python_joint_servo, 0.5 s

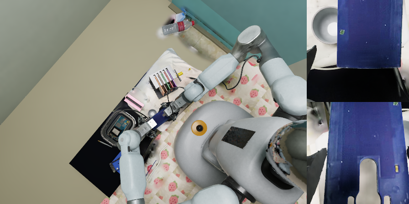R joints -5 52 -71 105 51 -28 2, 325 87 106, 14 63 -76, 97 -24 -1, 74. L joints 11 -30 45 -100 -9 16 60, 349 162 131, -10 -41 -90, -97 23 0, 91. Camera 347 147 1286, 7 -8 -99, -78 -63 0
right.servo_j([-0.093, 0.910, -1.241, 1.835, 0.897, -0.485, 0.035])
right.gripper.move(0.074)
left.servo_j([0.199, -0.529, 0.785, -1.750, -0.163, 0.280, 1.043])
left.gripper.move(0.091)

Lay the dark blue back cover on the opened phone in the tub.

right.servo_j([-0.091, 0.909, -1.241, 1.835, 0.893, -0.480, 0.035])
right.gripper.move(0.033)
left.servo_j([0.218, -0.550, 0.797, -1.737, -0.151, 0.281, 1.017])
left.gripper.move(0.092)
